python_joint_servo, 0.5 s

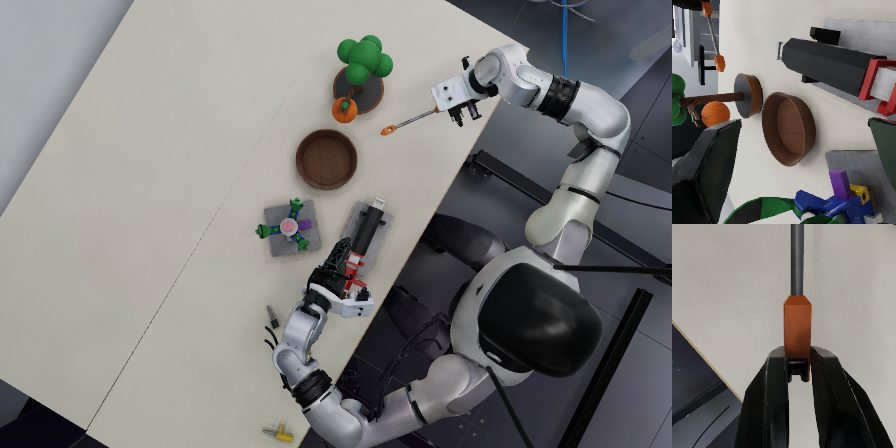R joints -40 -93 32 -1 33 39 68, 255 -287 105, 15 24 -96, 83 -56 -2, 13. L joints -61 70 -51 12 -3 -61 -41, 266 75 142, 4 -81 -58, -25 56 -79, 69. Camera 293 65 1083, 2 -3 -100, -83 -56 0
right.servo_j([-0.699, -1.626, 0.553, -0.011, 0.568, 0.685, 1.181])
right.gripper.move(0.013)
left.servo_j([-1.059, 1.230, -0.886, 0.217, -0.049, -1.066, -0.714])
left.gripper.move(0.069)

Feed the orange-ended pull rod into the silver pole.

right.servo_j([-0.843, -1.481, 0.624, 0.082, 0.336, 0.329, 1.401])
right.gripper.move(0.000)
left.servo_j([-1.075, 1.223, -0.875, 0.222, -0.041, -1.068, -0.713])
left.gripper.move(0.070)
